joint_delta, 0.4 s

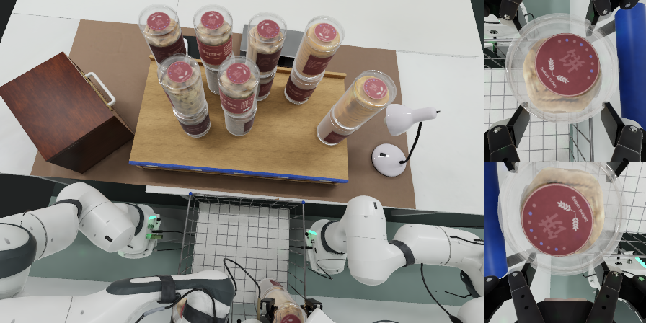R joints 87 -81 50 -159 48 93 10, -254 -243 169, -4 12 -99, 100 8 -4, 74. L joints -38 -22 -81 -129 -25 149 -11, -262 -147 185, -8 -44 -90, -100 1 9, 78. Camera 2 -1 970, 27 -2 -96, 8 -100 4

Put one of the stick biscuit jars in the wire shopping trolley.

R493492497489491507503501 L508492500486508497503501
